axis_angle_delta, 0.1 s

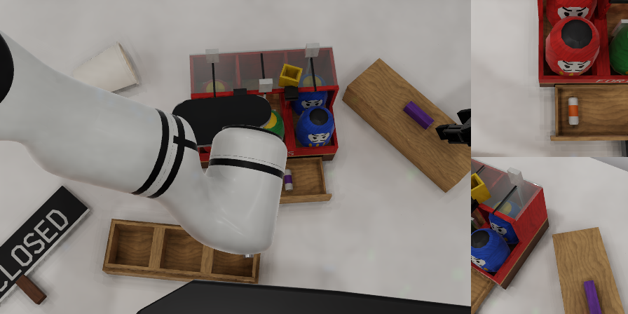R 376 -299 119, 34 29 -89, 51 -85 -8, 35. L 289 0 69, 18 -1 -98, -1 -100 1, 30. Camera 105 21 764, 36 -3 -93, -8 -100 0

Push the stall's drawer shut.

right position: 1.8 0.1 -1.4; rotation: -0.62 -0.13 0.77 8.7; gripper: 3.4
left position: -0.1 -0.1 -0.1; rotation: -0.75 0.31 -0.59 0.3; gripper: 3.0
